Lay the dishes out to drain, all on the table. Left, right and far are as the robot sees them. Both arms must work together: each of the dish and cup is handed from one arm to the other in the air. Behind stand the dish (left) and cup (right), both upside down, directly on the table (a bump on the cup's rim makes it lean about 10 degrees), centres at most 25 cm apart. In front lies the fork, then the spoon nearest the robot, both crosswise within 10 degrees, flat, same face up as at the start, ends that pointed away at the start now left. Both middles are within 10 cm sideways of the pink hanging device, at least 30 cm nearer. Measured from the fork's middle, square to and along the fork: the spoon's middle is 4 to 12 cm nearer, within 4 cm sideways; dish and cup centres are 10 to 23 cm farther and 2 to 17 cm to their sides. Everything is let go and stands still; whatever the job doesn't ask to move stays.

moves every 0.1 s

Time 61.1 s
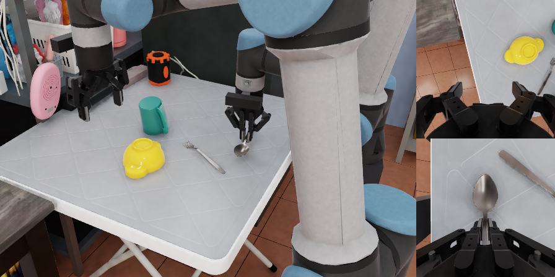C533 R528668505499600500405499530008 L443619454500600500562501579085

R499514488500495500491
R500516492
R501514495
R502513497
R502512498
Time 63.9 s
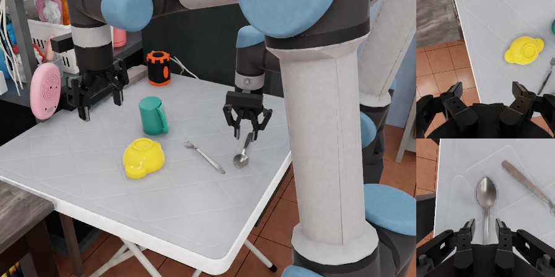C533 R528665503500600500403500524035 L443619454500600500562501579085

R469497501500474500500
R457497500500465500500
R448498498500457500500
R441500495500452500500
R438503492500450500500
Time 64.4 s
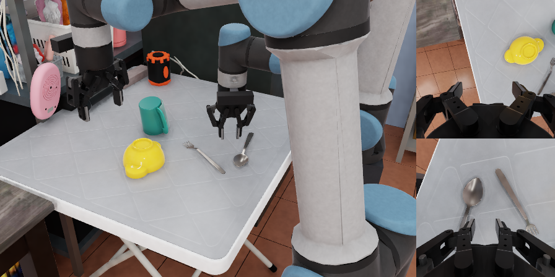C533 R515664503499600500401499488035 L443619454500600500562501579085

R438505489500451499500
R443507488500454499500
R451508488500461499500
R463507490500470500500
R476506492500480500500
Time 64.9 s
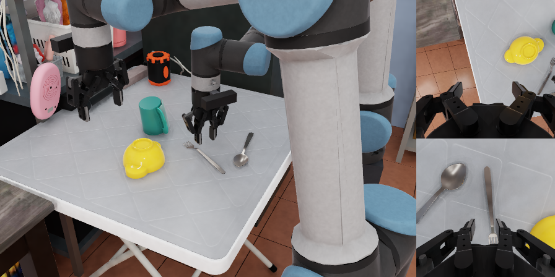C533 R499665500500600500416500446036 L443619454500600500562501579085

R486504495499489500500
R493503497499494500500
R497502498
R499502498
R500502499
